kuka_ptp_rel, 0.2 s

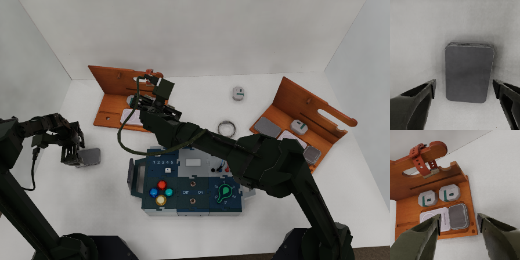R joints 55 38 -17 -48 47 106, 454 122 178, 69 6 -72, -29 -89 -35, 44. L joints 20 30 24 -4 41 -80, 342 406 40, -8 -2 -100, 98 17 -8, 67. Camera -3 -1 871, 46 0 -89, -3 -100 -2

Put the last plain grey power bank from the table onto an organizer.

R: PTP_REL {A1 -0.07, A2 -2.17, A3 1.38, A4 4.97, A5 1.99, A6 3.60}
R: GRIP(43.8)
L: GRIP(68.2)
